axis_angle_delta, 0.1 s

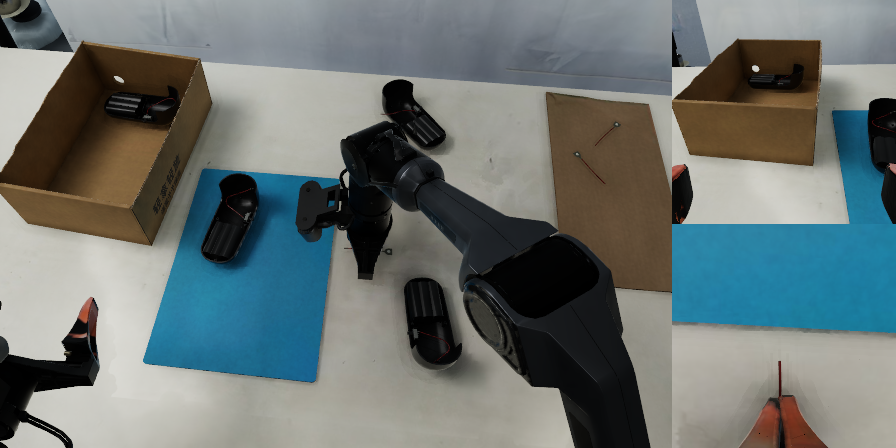R 393 -35 12, 1 1 -100, 100 1 1, 1. L 198 311 170, 97 5 -24, 4 -100 -4, 100. Camera -3 -25 722, 52 4 -85, 8 -100 0

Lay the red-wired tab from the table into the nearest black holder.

right position: -0.1 -0.1 1.3; rotation: 0.56 0.02 -0.83 2.7; gripper: 0.0
